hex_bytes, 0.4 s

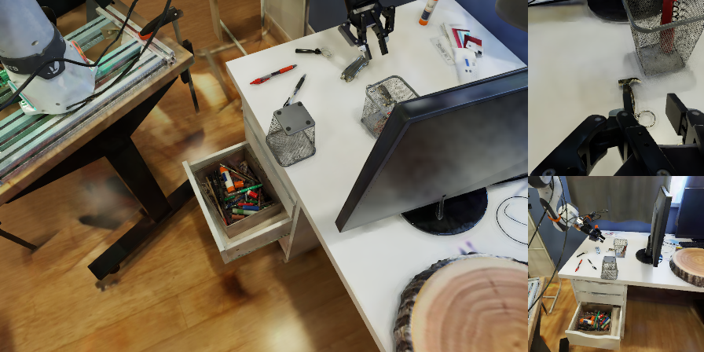R 274 586 638, 34 57 -75, -94 15 -31, 37. Camera 681, 1 89 46, 100 -1 0

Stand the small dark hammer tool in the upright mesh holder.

7737F180883F81B6C2958
